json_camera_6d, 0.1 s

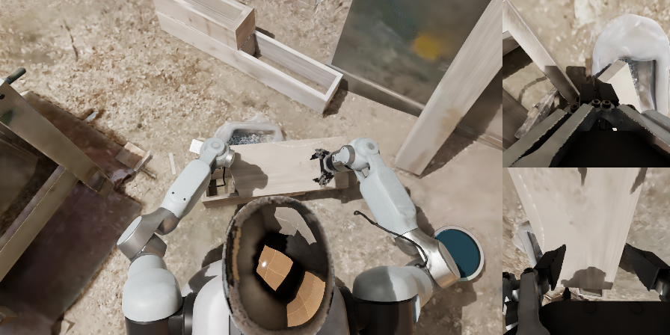R 219 7 1404, -33 15 93, 9 99 -13, 71. L -107 -39 1523, 3 3 100, 35 -94 1, 3. Camera 1552, 1 -34 -94
{"right": {"position": [0.219, 0.007, 1.404], "rotation": [0.939, -0.036, 0.343, 0.087, 0.987, -0.132], "gripper": 0.071}, "left": {"position": [-0.107, -0.039, 1.523], "rotation": [-0.937, -0.348, 0.038, 0.349, -0.937, 0.015], "gripper": 0.003}}

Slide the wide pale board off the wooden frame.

{"right": {"position": [0.219, 0.007, 1.404], "rotation": [0.939, -0.038, 0.342, 0.088, 0.987, -0.132], "gripper": 0.070}, "left": {"position": [-0.091, -0.052, 1.527], "rotation": [-0.890, -0.456, 0.031, 0.455, -0.890, -0.023], "gripper": 0.003}}
